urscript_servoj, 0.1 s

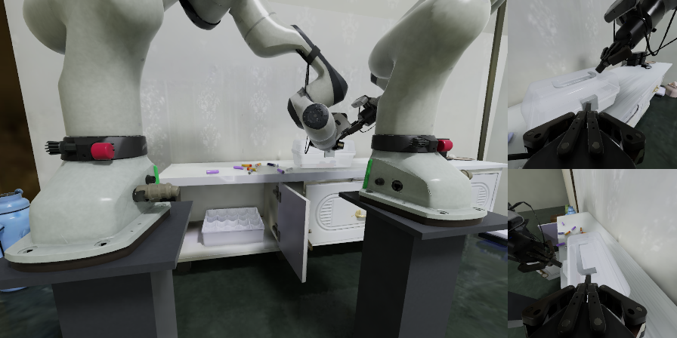R joints -106 43 68 -129 8 127 -113, 460 -461 468, 23 73 -65, 95 -32 -3, 0. L joints -37 45 -31 -111 147 126 -141, 383 -353 420, 74 -59 -33, -64 -77 -5, 0. Camera -405 121 498, 96 -19 -19, -19 -98 0
servoj([-1.8429, 0.7537, 1.1952, -2.2476, 0.1317, 2.2241, -1.9730]) # right
rq_move(255) # right
servoj([-0.6423, 0.7839, -0.5401, -1.9392, 2.5592, 2.1991, -2.4624]) # left
rq_move(255) # left

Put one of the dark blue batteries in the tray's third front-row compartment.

servoj([-1.9347, 0.6725, 1.2932, -2.2405, 0.1359, 2.1592, -1.9704]) # right
servoj([-0.5996, 0.5517, -0.5341, -2.1063, 2.4327, 2.3857, -2.1908]) # left
rq_move(254) # left
